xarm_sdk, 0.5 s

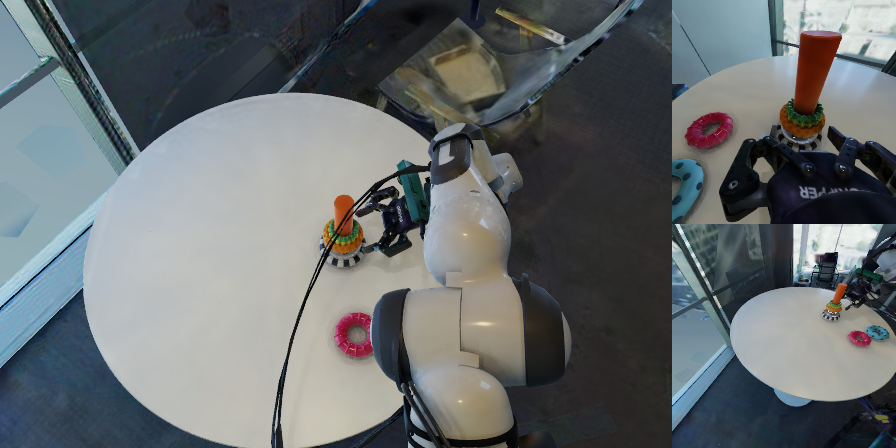R 662 -96 72, 11 86 -50, 99 -13 -1, 88. Camera 164 99 1013, 49 -14 -86, -27 -96 0
arm.set_servo_cartesian([662.3, -96.0, 71.6, -179.3, -60.1, 82.1])
arm.set_gripper_position(850)

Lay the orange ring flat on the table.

arm.set_servo_cartesian([668.4, -80.9, 66.9, -179.3, -60.2, 82.1])
